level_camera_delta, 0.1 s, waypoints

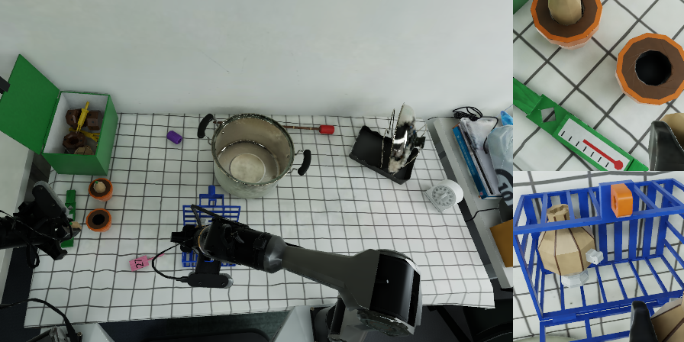R -10 736 198, -17 95 25, -98 -18 0, 46. L -302 765 223, 38 86 35, 69 -1 -73, 23. Camera 864, 14 88 46, 99 -16 0

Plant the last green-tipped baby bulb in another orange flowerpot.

R505507498499500495454 L500499500500500500477
